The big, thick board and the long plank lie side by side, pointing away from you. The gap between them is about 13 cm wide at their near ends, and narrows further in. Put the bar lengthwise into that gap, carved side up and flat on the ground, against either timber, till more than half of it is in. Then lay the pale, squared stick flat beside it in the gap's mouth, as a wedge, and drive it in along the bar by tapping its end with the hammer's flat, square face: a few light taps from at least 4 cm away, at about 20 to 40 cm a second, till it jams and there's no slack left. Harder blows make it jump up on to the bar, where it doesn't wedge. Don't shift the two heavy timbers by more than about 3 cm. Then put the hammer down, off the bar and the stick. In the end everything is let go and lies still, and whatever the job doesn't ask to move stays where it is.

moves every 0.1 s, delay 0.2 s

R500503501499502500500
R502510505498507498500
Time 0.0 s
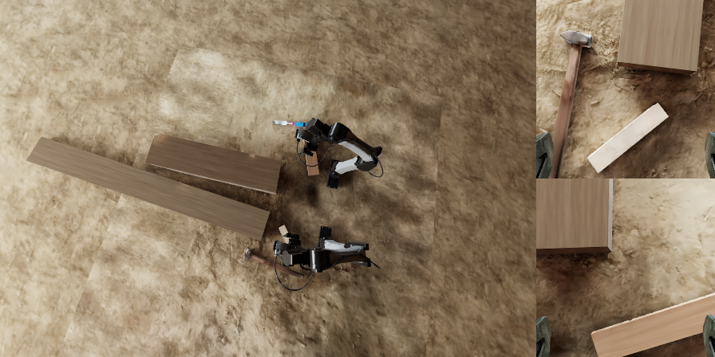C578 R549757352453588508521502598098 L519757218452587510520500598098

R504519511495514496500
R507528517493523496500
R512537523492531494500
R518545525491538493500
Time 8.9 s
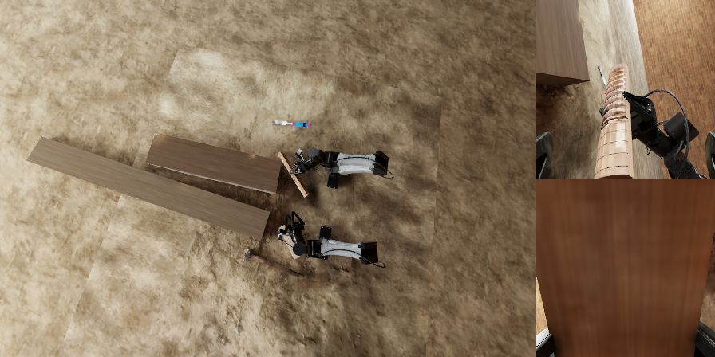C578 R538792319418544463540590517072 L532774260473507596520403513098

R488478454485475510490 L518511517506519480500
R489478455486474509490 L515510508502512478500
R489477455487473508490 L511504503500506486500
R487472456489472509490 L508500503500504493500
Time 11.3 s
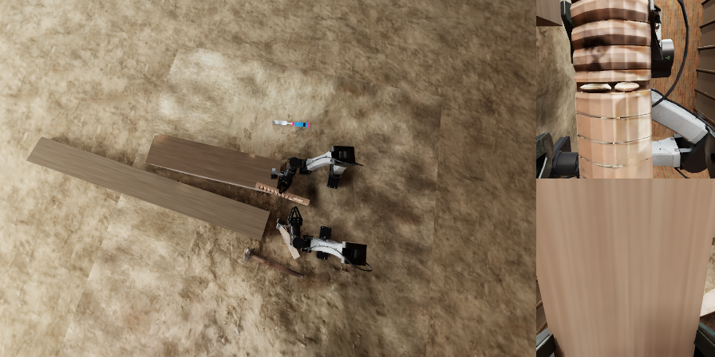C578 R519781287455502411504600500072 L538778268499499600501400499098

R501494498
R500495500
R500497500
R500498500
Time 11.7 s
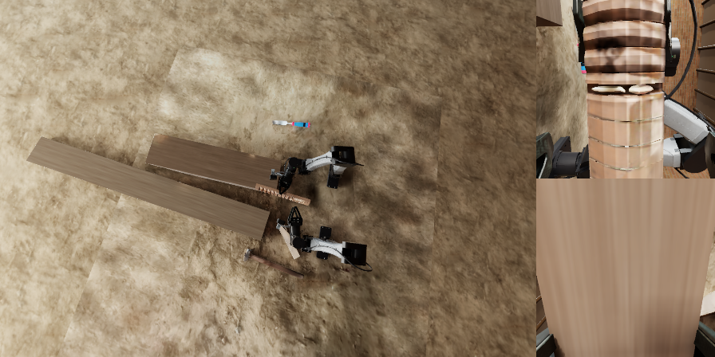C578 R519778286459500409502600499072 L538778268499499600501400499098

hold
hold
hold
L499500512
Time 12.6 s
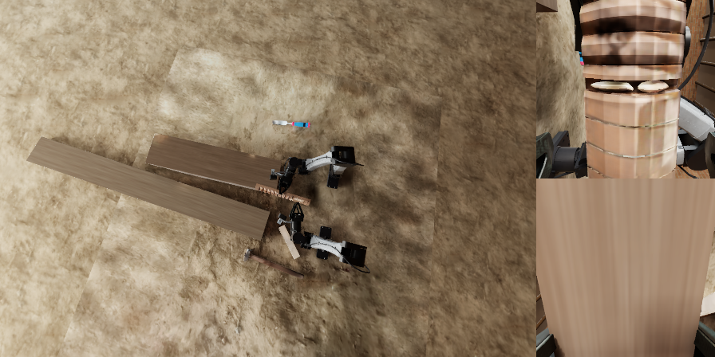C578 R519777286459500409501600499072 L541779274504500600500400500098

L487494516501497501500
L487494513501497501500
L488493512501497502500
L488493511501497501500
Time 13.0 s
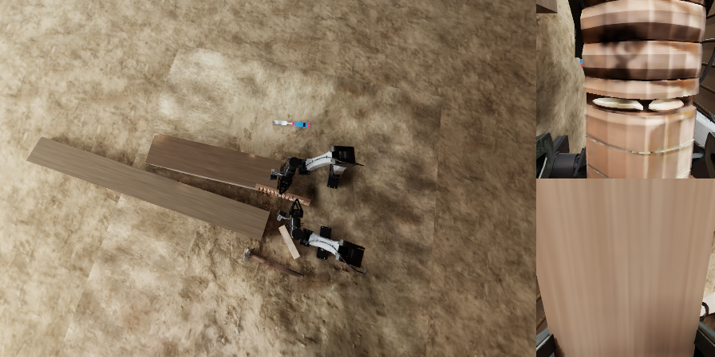C578 R519777286459500409501600499072 L540780279503500600500400500098

L489493511501498502500
L488494511
L489494509
L489494506501497502500
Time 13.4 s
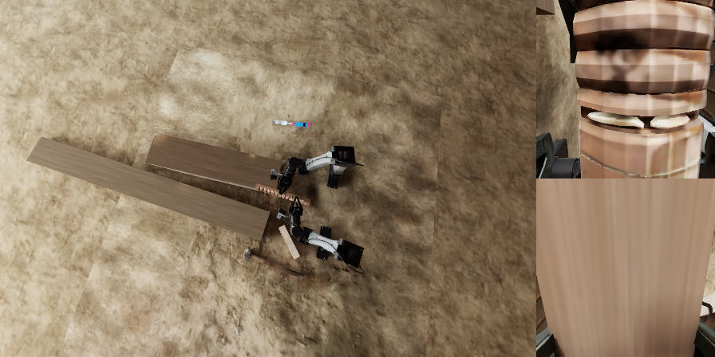C578 R519777286459500409501600499072 L540780282503500600500400500098

L490493504501497502500
L490493503501498502500
L491493503501498502500
L491493503
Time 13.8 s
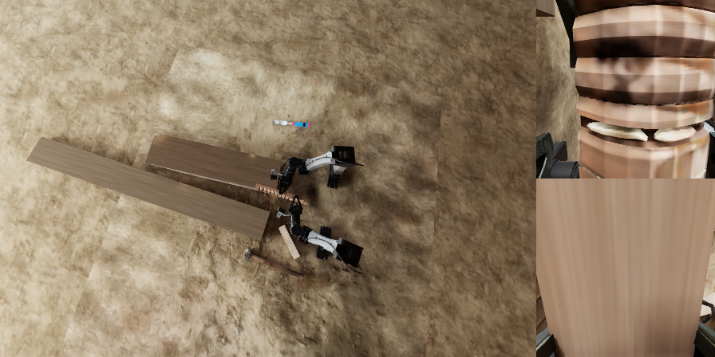C578 R519777286459500409501600499072 L540780283503500600499400500098

L493496502
L496498501
L498498501
hold
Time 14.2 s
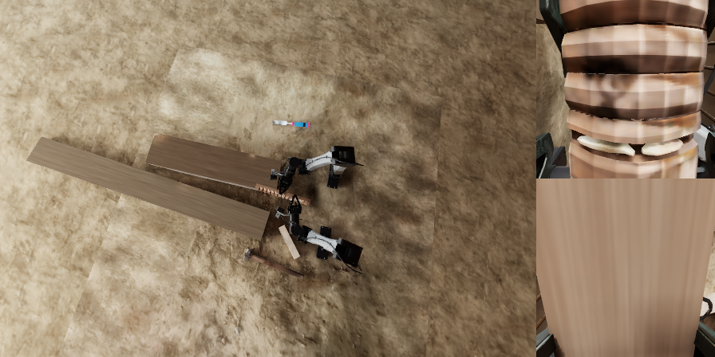C578 R519777286459500409501600499072 L538779284501500600501400500098

hold
hold
hold
L500500500501501500460
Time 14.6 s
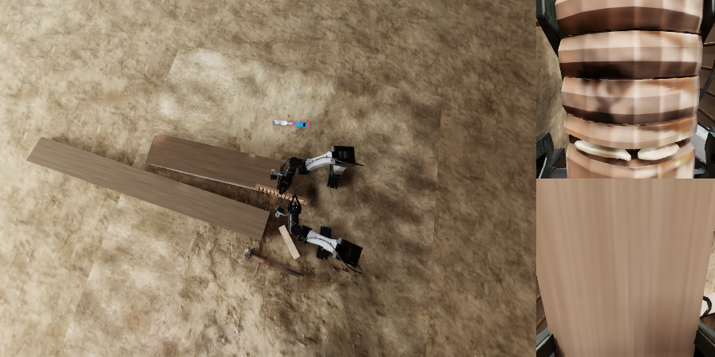C578 R519777286459500409501600499072 L537778284501500600501400500098

L500500500501501500460
L501502499500501498460
L501502499499500498460
L501501499499500498460
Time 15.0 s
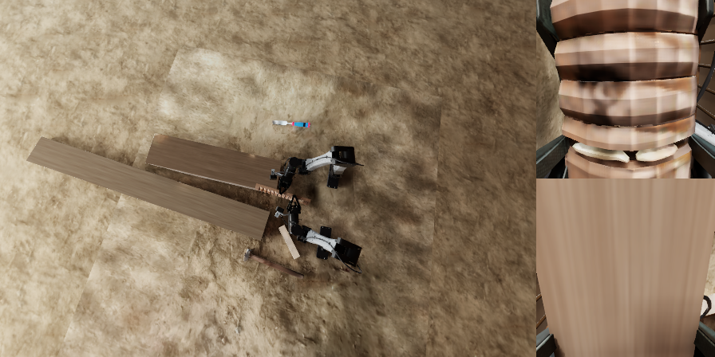C578 R519777286459500409501600499072 L537778284501499600503400499072

L501501499500500498460
L501501499
L501502499
R500500500500500500526 L501502499
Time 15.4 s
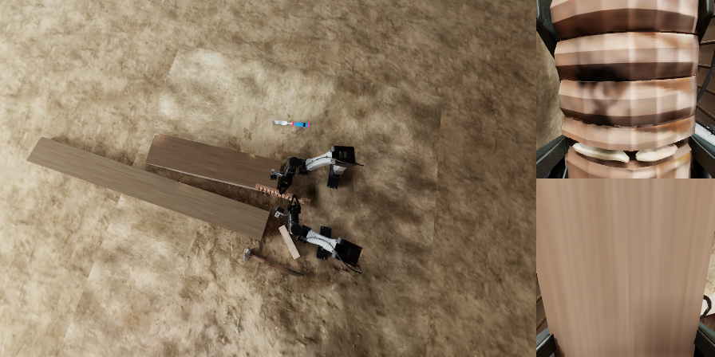C578 R519777286459500409501600499072 L537778284501499600503400499072

R500500500500500500526 L501502499
R500500500500500500522 L501502499
R499505500
R501505505 L501500499500500503490
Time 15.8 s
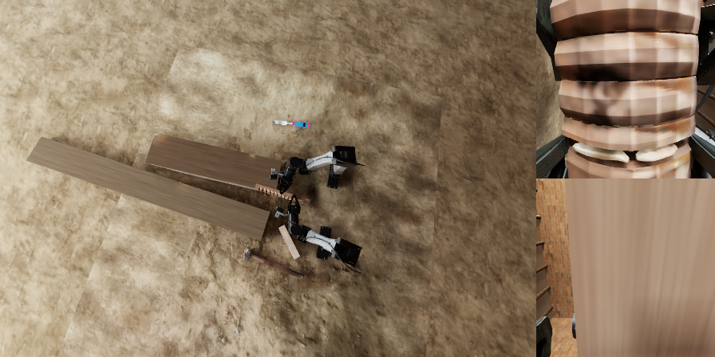C578 R519775286459499409499600499097 L537778284501499600498400499072

R503506510 L501500499500500503490
R509506523 L501500500500500503490
R515506533
R515506540501501498500 L499501499498498502490
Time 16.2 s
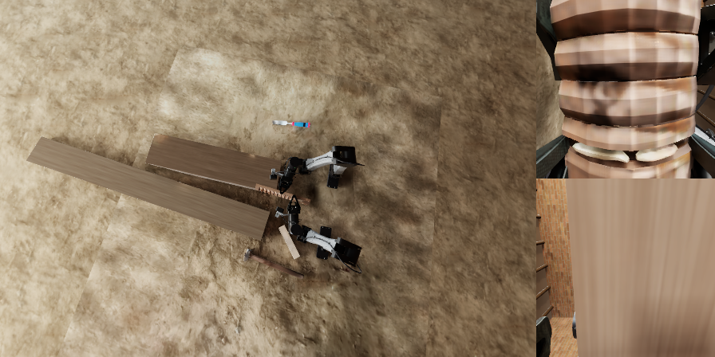C578 R520775286459499409499600499098 L537778284501499600499400499072

R514507538502501498500 L496502499496496502490
R505512533504501497500 L492500498492491504490
R496514530505502498500 L487495497489487509490
R484509528508504503500 L482490498487485514490
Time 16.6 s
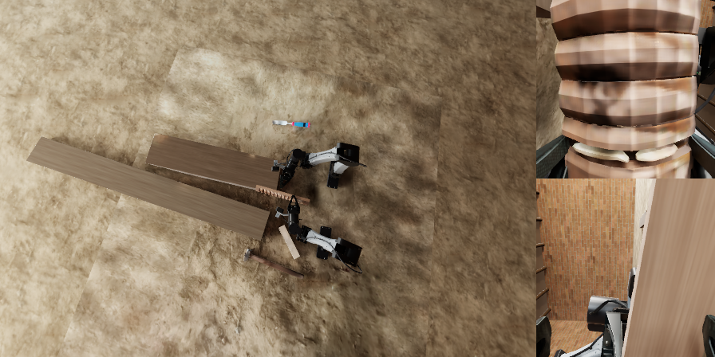C578 R522773297456499410497600500098 L537782284501504600492400504072

R473502528510506507500 L477483500487486519490
R470503528512507509500 L475479501485489521490
R468508529514507508500 L476479501483491520490
R470514531515508506500 L477480501482493520490
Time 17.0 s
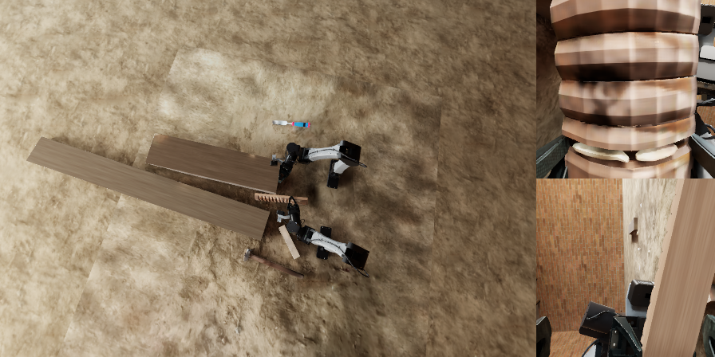C578 R518774306453506412501600506098 L535791281486526595483404524072

R471515532516508507500 L477478502481495520490
R475514532517507507500 L477478501481496520490
R478515532517505506500 L476479502480498519490
R482515532518504505500 L476483502479500517490
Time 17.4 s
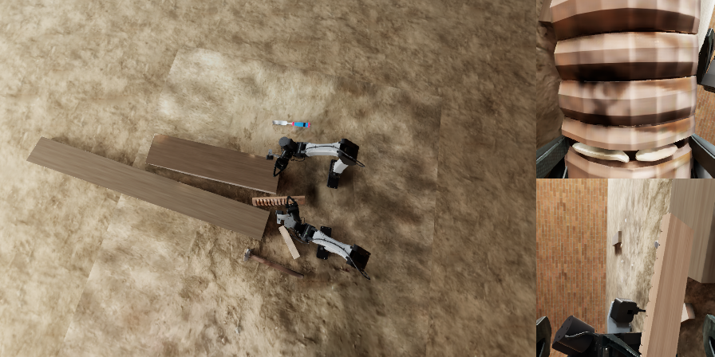C578 R510774313448516416499598519098 L532794279479549585485413547072

R485514531518502505500 L477487502479502515490
R490513530518500504500 L478488501479503514490
R494513529518499504500 L478487501478503514490
R499512527518497504500 L478487502478504514490
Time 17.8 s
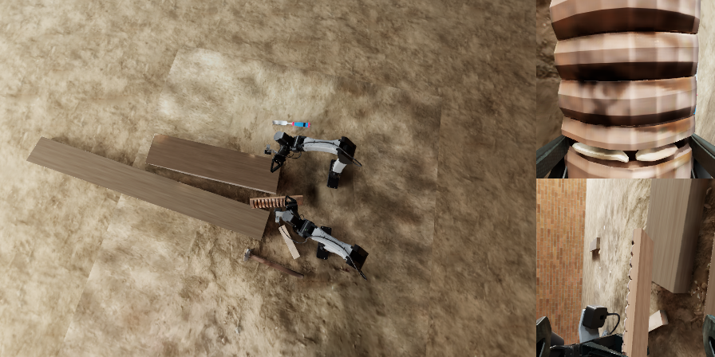C578 R507773320446528421500594533098 L529795278476567570491427568072

R502511526518496503500 L477487502479505513490
R505510525517494503500 L477488502479506512490
R508509524516492503500 L478489501479507511490
R513507522515490502500 L479489501479508511490
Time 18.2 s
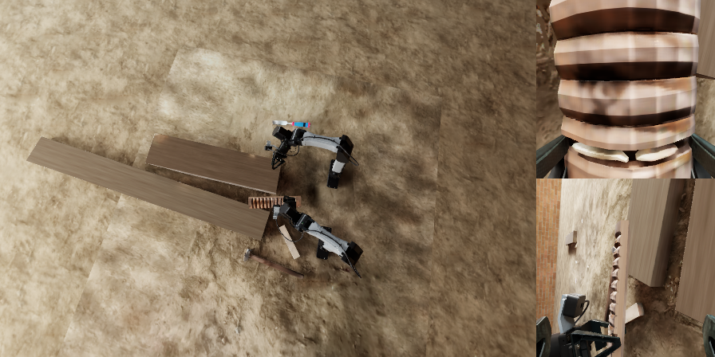C578 R509772326448540424498588547098 L526796276476582552499446584072

R515505520514489502500 L480489501479509511490
R517503519513488503500 L480490501479509510490
R516504517512488502500 L480490501480509510490
R510508515509491502500 L482489502485506509490
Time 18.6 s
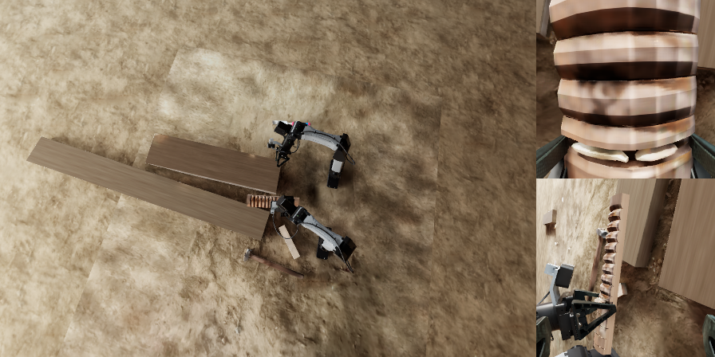C578 R516768330457550425494581558098 L524798275479592533509468594072

R502513513506494502500 L482490501485506509490
R499515511502497499500 L482492500483507509490
R498515509499499497500 L484496501487505508490
R498515508498501496500 L486499502492503507490
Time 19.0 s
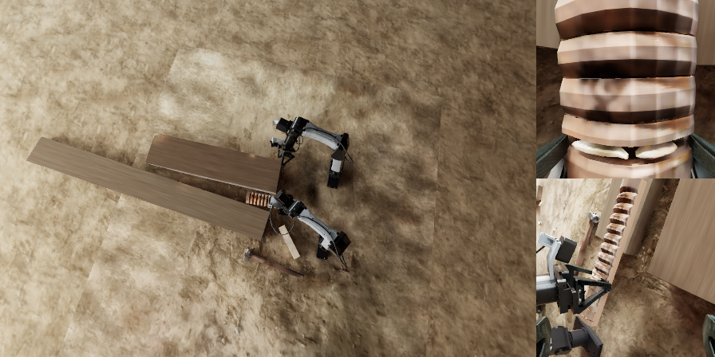C578 R520765332461556427484574565098 L522799275479596517519487597072

R498514508498501495500 L488497502496500507490
R499514507497501494500 L489497503498499506490
R498512506498501495500 L490499503498499505490
R498507503 L492503502497499504490
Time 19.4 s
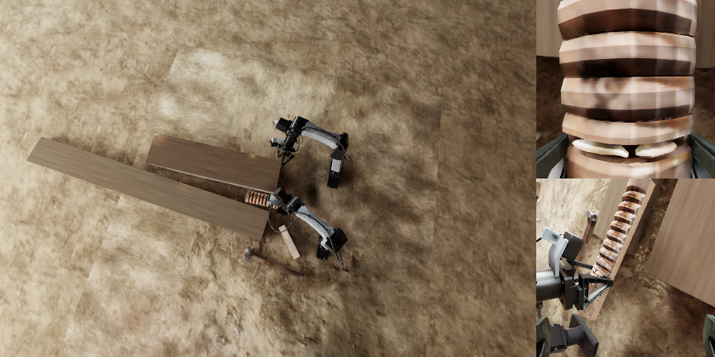C578 R520767333461556427484574565098 L520801275477597510524496597072

L494505501497499504490
L495504501498499504490
L497502499497499503490
L497500499498499502490
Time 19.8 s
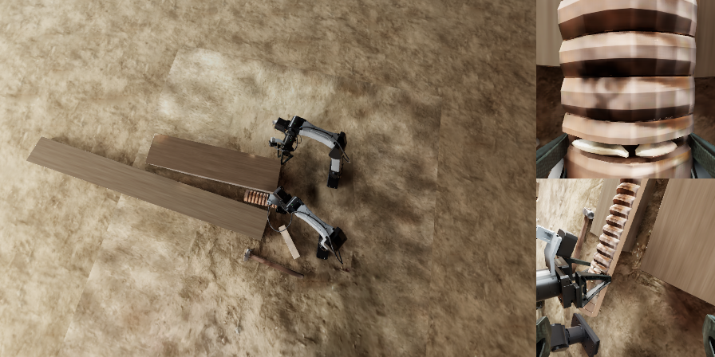C578 R519769334463557426486575565098 L518803276475596510524496597072

L496499499498499503490
L496499499498499503490
L496499499498498503490
L497499500498498502490
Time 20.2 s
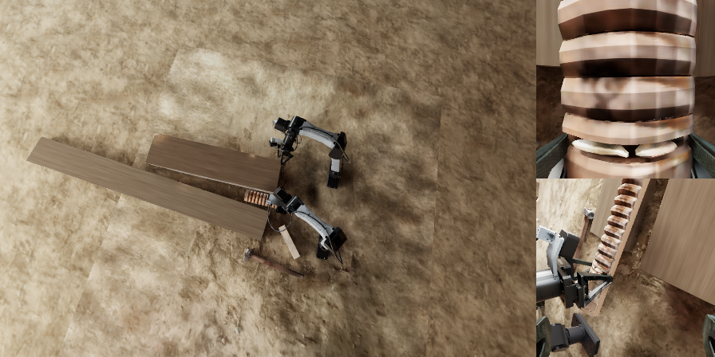C578 R519769334463557426486575565098 L518803275475596510525497597072

L497499500
L498499501
L498497501
L498496501
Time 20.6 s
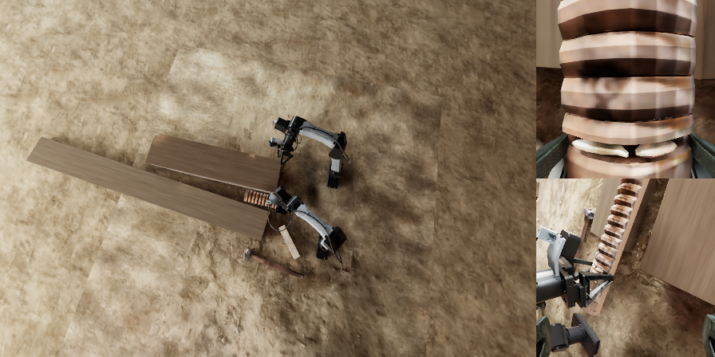C578 R519769334463557426486575565098 L518804275474596507525499597072

L498496502
L498496502
L499496502
L499496502
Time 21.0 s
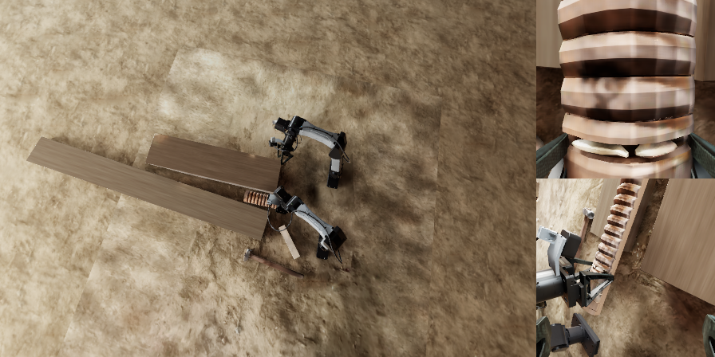C578 R519769334463557426486575565098 L518804275473596507524500597072

L499497501
L499498501
hold
hold
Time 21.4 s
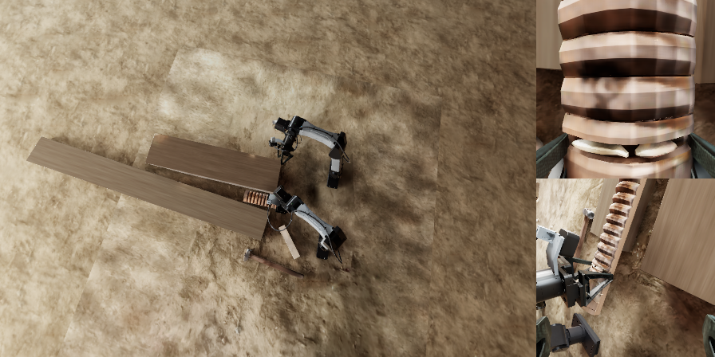C578 R519769334463557426486575565098 L517803275473596507523499597072

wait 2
L500506500501501502490
L500512500501501503490
L501526499500501505490
L506539494498501504490
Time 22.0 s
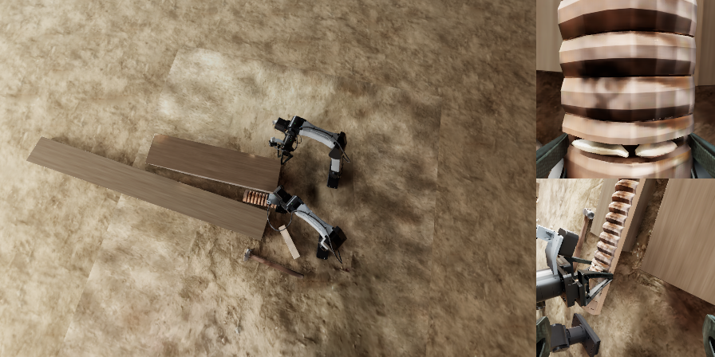C578 R519769334463557426487575565098 L516803276471595509523498597072

L508544493497501502490
L508544493497501501490
L507545495497500500490
L508547494496500498490
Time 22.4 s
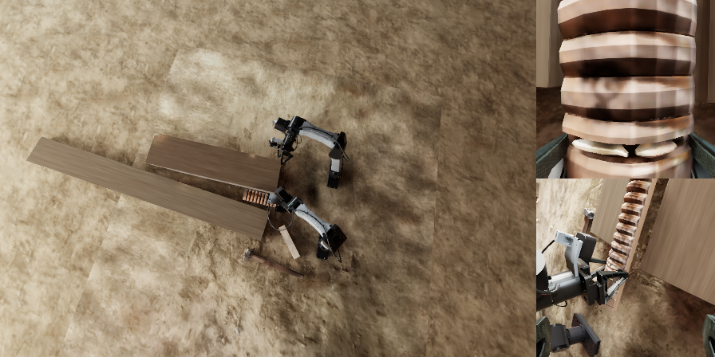C578 R519769334463557426487575565098 L516813278465593511524497597072

L509539492496500497490
L508532494496500498490
L506526498
L505526499
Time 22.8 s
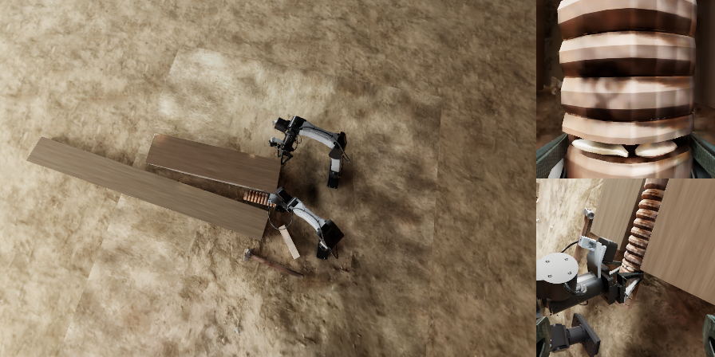C578 R519769334463557426487575565098 L516824279465593511525498597072

L507523495497499498490
L506519495497499498490
L505515497
L504514500
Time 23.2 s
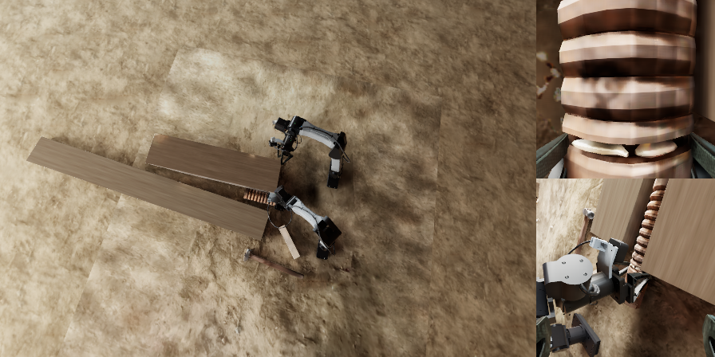C578 R519769334463557426487575565098 L515828281465593511526499597072

L502511502
L499508504
L497505506500500501490
L496502506
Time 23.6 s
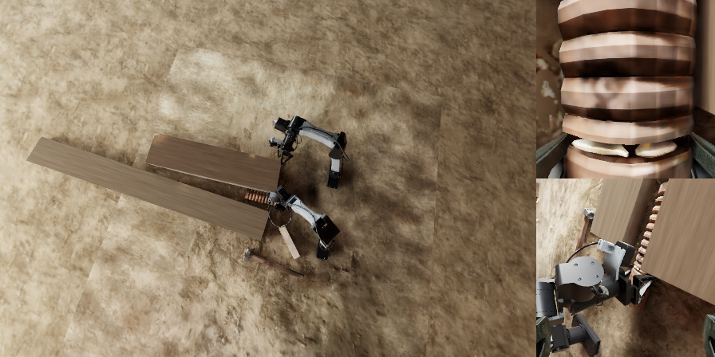C578 R519769334463557426487575565098 L517832281468594508526500597072

L497500504
L498500503
L498500503
L498500503
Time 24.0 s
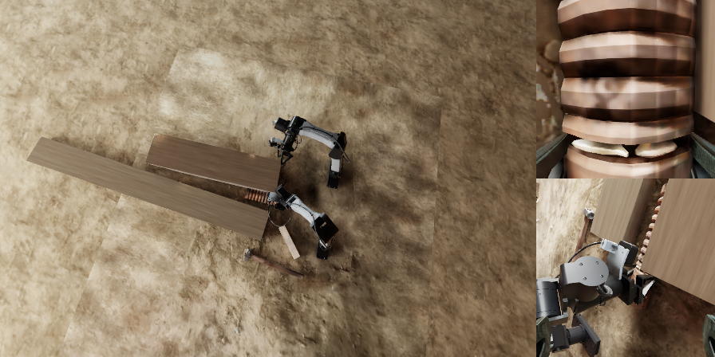C578 R519769334463557426487575565098 L516833282468594508525501597072

L498500503
L498500502
L499500502
hold
hold
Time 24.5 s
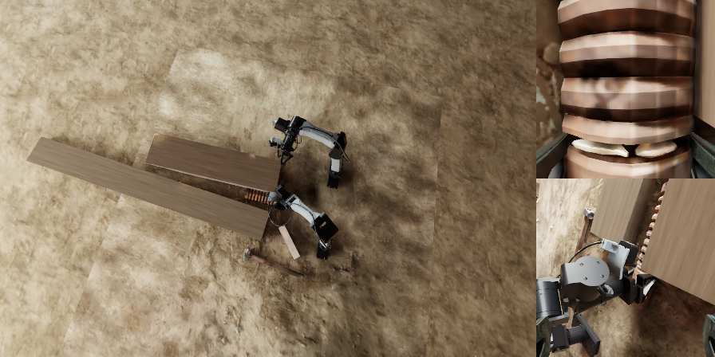C578 R519769334463557426487575565098 L516833282467594508525501597072

hold
L500499501501501500515
L501499501500501500515
L501500500500501500513
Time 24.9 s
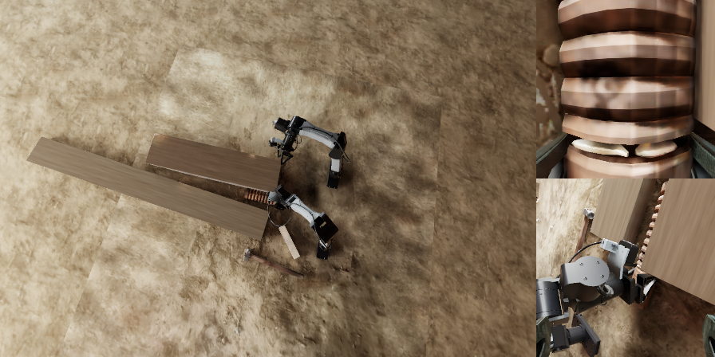C578 R519769334463557426487575565098 L516833282466594508525500597072

L505504494
L507497493498500497500
L508490492498500497500
L508474492
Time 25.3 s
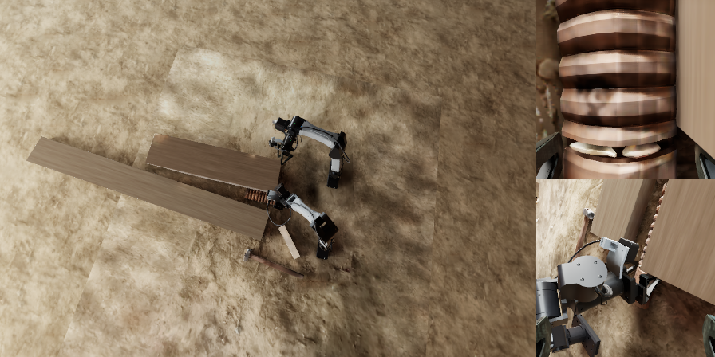C578 R519769334463557426487575565098 L515832284464593510526500597085

L506457494502501500500
L506458488504504502500
L507468479504507502500
L513485466501510500500
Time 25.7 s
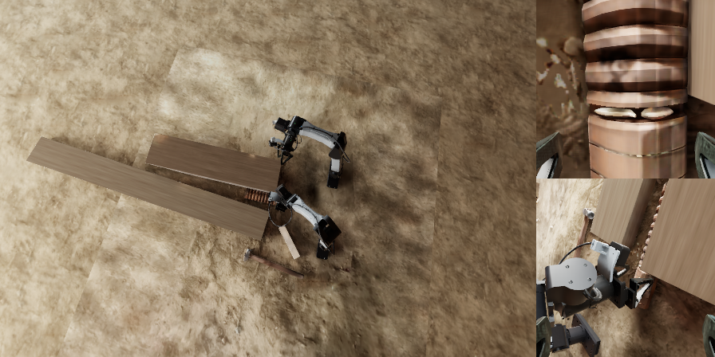C578 R519769334463557426487575565098 L518828281468595506526503597085

L518500456499512497500
L519504455499513496500
L519503457499514496500
L519501459500515497500
